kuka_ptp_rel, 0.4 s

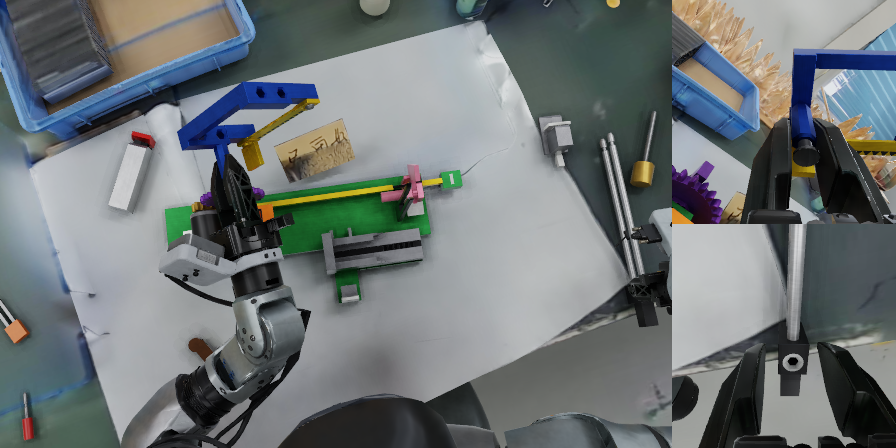R joints 21 -70 -35 -7 45 85 37, 93 -389 47, 7 -1 -100, -17 -99 0, 33. L joints -44 34 -51 -27 -58 -31 65, 347 61 217, 100 -2 7, -7 -68 73, 14. Camera 155 4 824, 17 -5 -98, -30 -95 0

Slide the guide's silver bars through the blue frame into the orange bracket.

R: PTP_REL {A1 0.70, A2 0.48, A3 0.93, A4 0.43, A5 2.20, A6 -1.83, A7 -2.71}
R: GRIP(34.2)
L: GRIP(0.0)
